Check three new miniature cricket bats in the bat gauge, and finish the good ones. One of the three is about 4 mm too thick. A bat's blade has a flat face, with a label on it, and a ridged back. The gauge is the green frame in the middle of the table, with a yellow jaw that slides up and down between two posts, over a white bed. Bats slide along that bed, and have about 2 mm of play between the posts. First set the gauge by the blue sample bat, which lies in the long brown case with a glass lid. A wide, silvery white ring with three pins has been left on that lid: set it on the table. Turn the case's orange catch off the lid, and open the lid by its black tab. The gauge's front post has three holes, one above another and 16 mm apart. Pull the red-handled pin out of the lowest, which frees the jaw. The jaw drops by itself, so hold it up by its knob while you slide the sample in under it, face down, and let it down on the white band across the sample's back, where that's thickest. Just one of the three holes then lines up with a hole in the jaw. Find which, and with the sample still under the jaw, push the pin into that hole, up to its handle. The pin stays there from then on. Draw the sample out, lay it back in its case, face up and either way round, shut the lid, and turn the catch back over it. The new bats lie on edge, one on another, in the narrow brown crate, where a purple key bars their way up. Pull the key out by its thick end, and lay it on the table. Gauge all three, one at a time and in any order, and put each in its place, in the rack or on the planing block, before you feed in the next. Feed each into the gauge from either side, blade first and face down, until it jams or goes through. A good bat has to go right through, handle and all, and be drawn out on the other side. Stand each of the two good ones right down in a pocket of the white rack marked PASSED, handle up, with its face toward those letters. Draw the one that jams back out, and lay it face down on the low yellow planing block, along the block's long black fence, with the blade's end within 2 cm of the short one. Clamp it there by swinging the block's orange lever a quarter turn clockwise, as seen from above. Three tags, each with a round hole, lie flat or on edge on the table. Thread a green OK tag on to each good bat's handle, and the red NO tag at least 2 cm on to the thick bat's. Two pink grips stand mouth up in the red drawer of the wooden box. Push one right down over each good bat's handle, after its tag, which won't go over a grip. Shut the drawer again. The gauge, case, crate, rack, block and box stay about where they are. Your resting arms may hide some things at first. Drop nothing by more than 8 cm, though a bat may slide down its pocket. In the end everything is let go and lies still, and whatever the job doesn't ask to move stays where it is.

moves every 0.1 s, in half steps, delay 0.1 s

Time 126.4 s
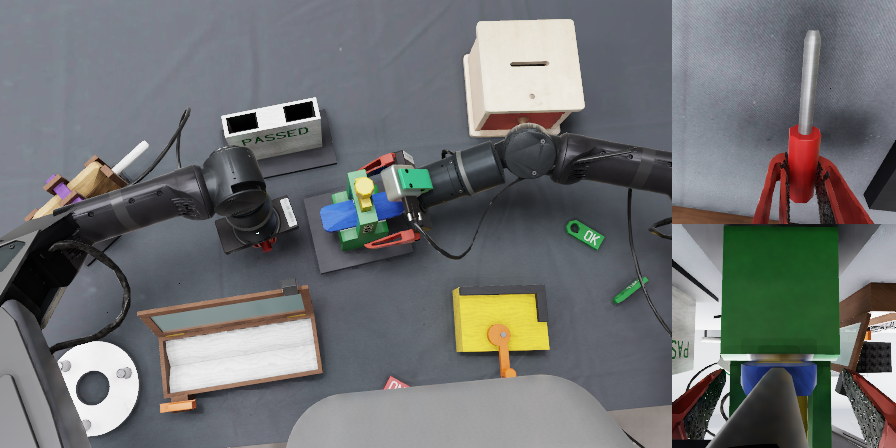C577 R508702301412542479523500403094 L474720294504599490594500535014

hold
hold
R498500500498500500460
R498500502498500500460
R500498500500500500460
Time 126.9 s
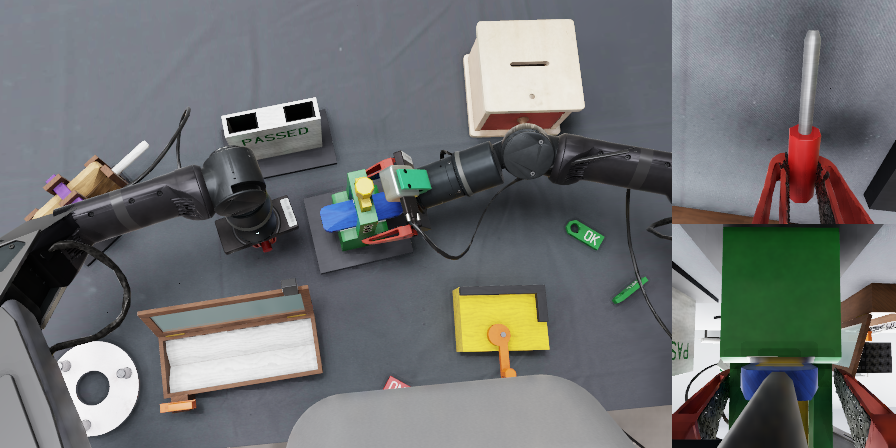C577 R508702302412542479523500403076 L474720294504599490594500535014

R500498498500500500460
R500498498500500500460
R502500500498500500460
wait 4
R502496498
R506494499
R508494497
R508498497500502500490
R513498495
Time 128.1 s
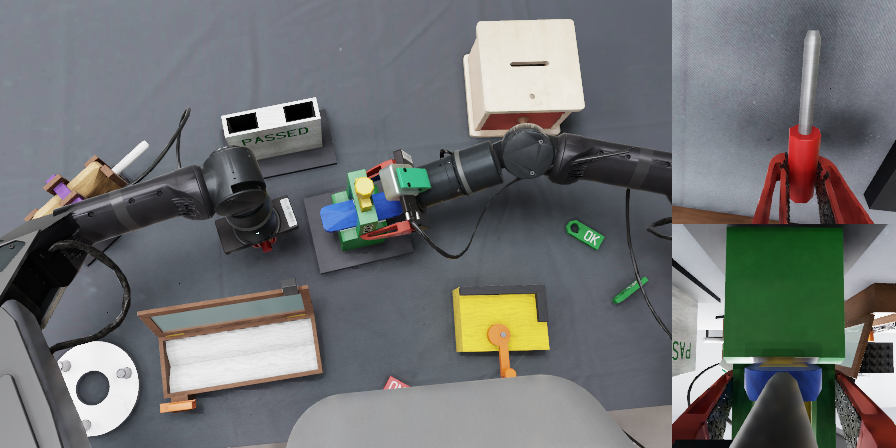C577 R508702302412542480522500403072 L474720294504599490594500535014

R511498495
R511498495
R513498495
R513498493
R513500493
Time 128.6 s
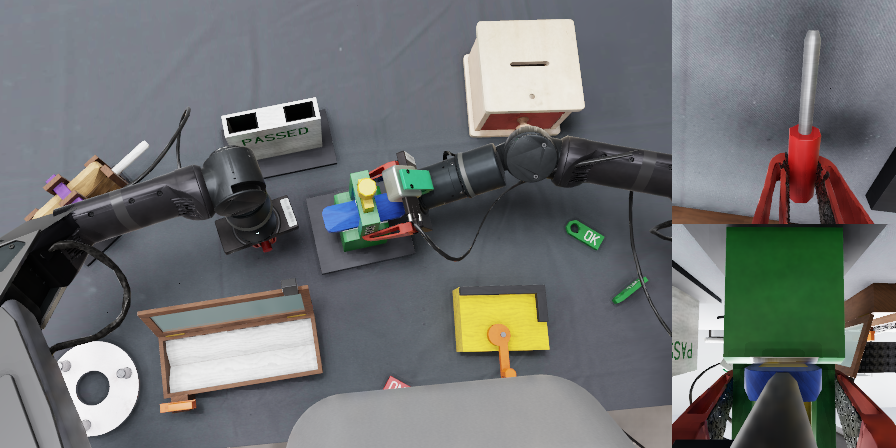C577 R509702302411542481521500402072 L474720294504599490594500535014

R513500493
R513500495498500500490
R513498495
R514498495
R514498495
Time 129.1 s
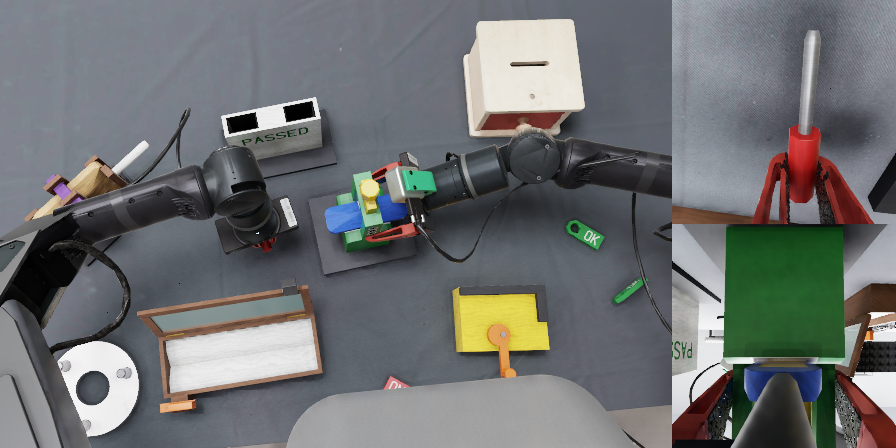C577 R510702301411542481521500402072 L474720294504599490594500535014

R515500493
R513502495
R509502495
R508502497
R508502497
R508502497
R508502497
R508502497
R506502497
R506502499
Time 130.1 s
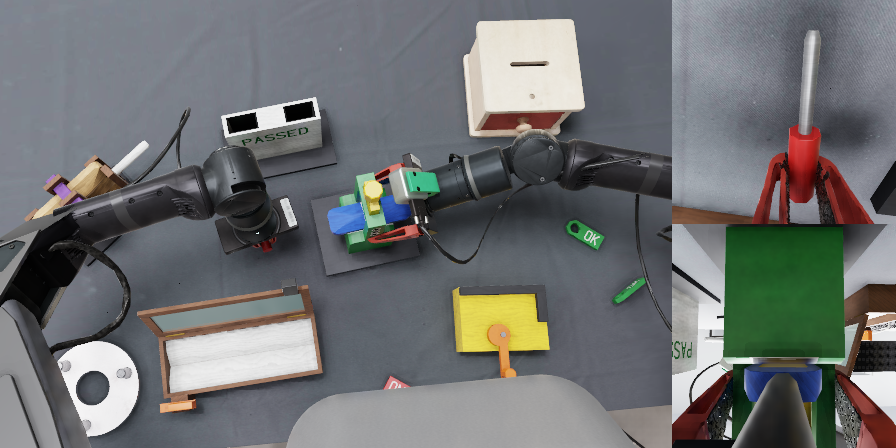C577 R511702301411542481521500402072 L474720294504599490594500535014

R504502498
R504502498
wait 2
L510492501502500496490
L536474499511500487490
L569446492521502474490
L594418479526506460490
L604394459525510452490
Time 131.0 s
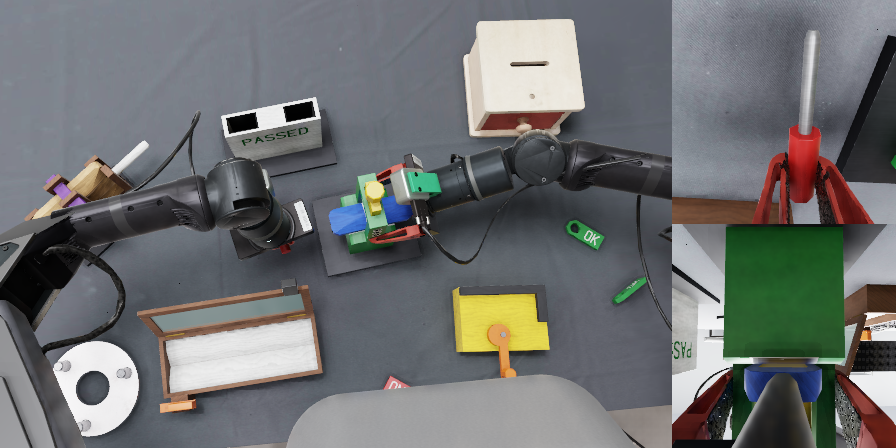C577 R511702301411542481521500402072 L484713292517598498593484534014

L602380435521512450490
L592378416517514449490
L573388406510516455490
L548410414505514466490
L525442446504508480490
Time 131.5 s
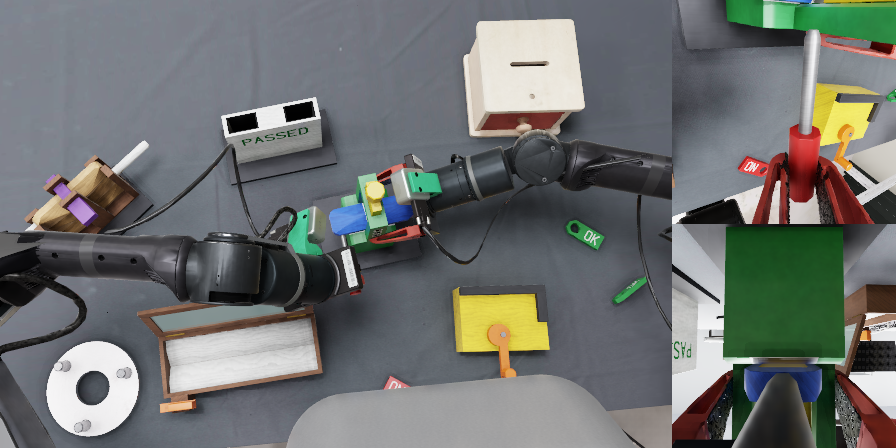C577 R511702301411542481521500402072 L508686272557582505580444520014

L508474479503504492490
L502492498
hold
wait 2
L509506507501500492490
L528522519504496480490
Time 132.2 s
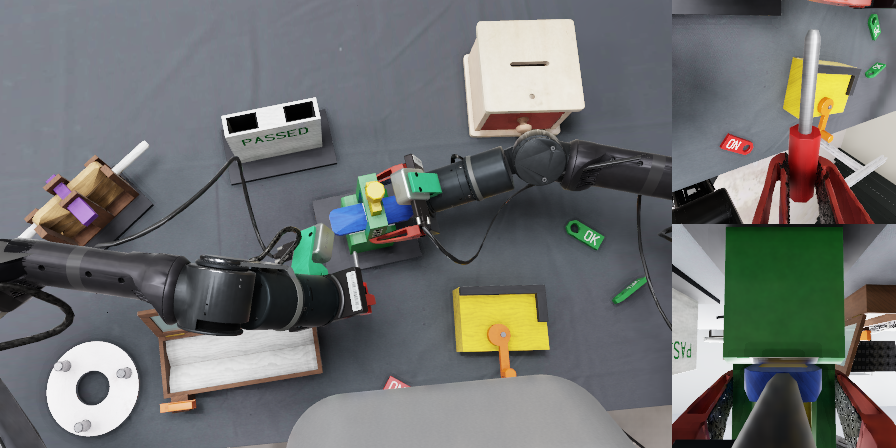C577 R511702301411542481521500402072 L511681267562578505577438517014

L540546526507492469490
L542564520505492464490
L531570509505494468490
L518558500502494480490
L505534492497496492490
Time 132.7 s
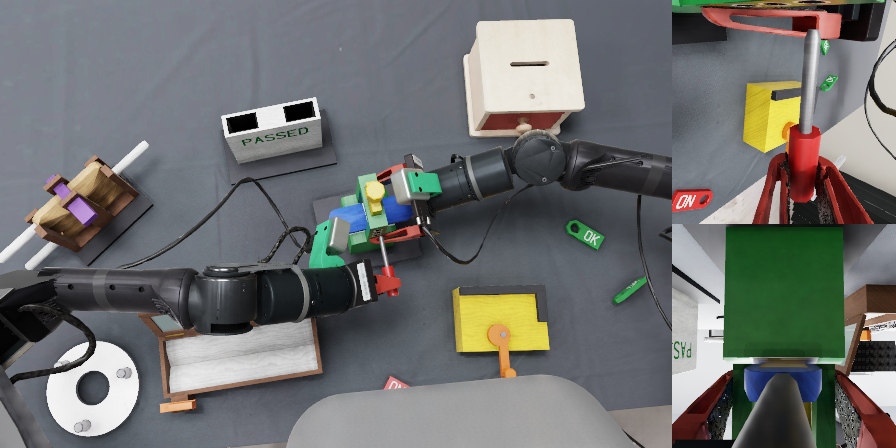C577 R511702301411542481521500402072 L520689273579559514558419512014

L501514494
L498506500
L498506502
L498504502
L498504502
hold
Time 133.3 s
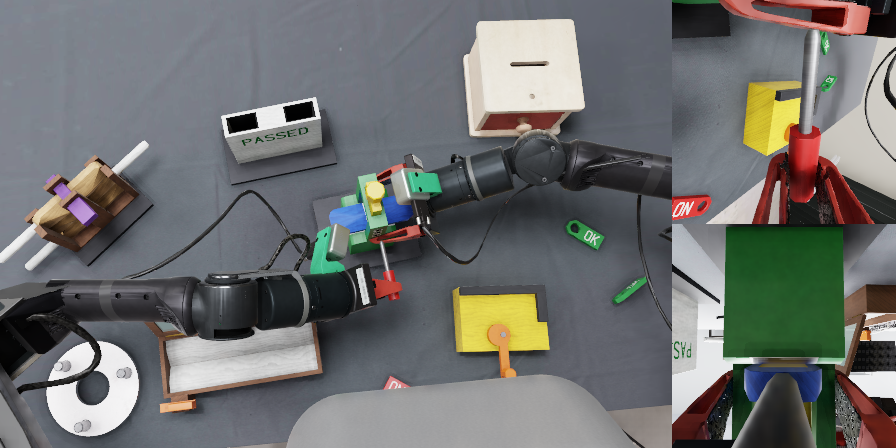C577 R511702301411542481521500402072 L520692273581557514556418514014

hold
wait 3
L500500502
L500500504
L497498506502500502490
L497498506
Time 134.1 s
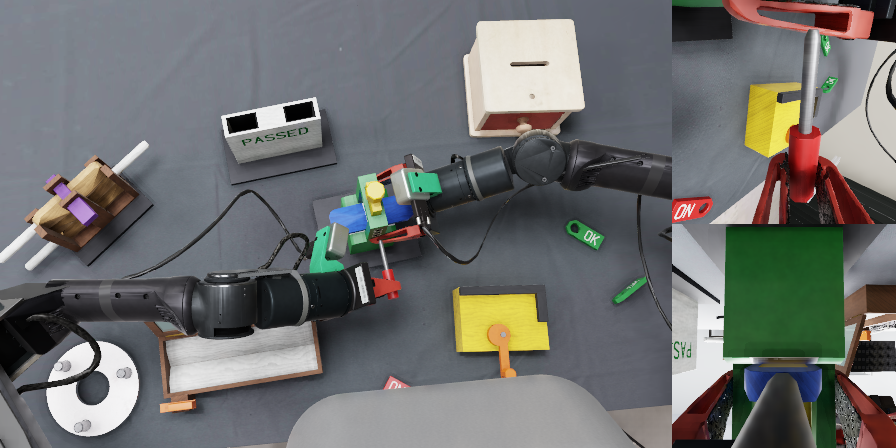C577 R511702301411542481521500402072 L520693273581557514556418514014

L500496502502498500490
L500496504
L497498506504500502490
L497498506
L497496506
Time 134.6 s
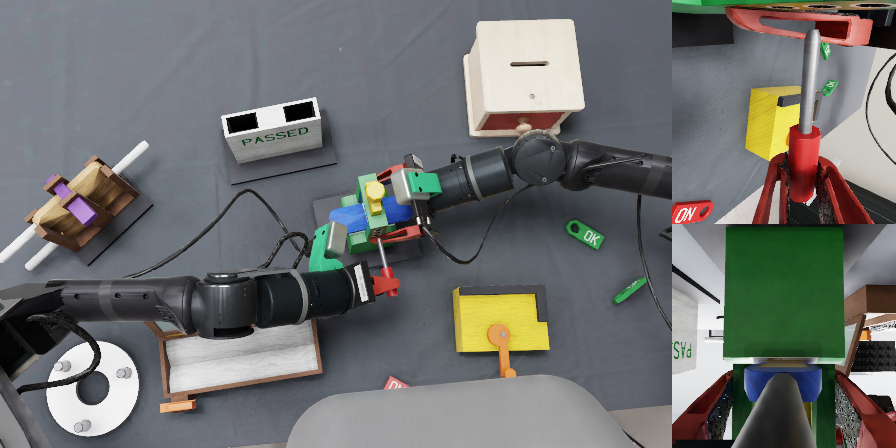C577 R511702301411542481521500402072 L520693274580557516556418513014

L499496506502498500490
L500496504
hold
hold
hold
